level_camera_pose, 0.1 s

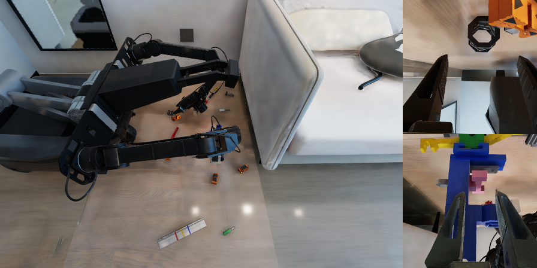R 76 817 582, 4 87 50, -100 1 6, 29. L -156 919 912, -69 71 16, -23 0 -97, 63. Camera 980, 1 79 61, 100 -1 0
R519704396504587550400501506029 L461730478431571516477500403063

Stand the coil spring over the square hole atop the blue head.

R519704396504587550400501506028 L457734479431571515477499403063
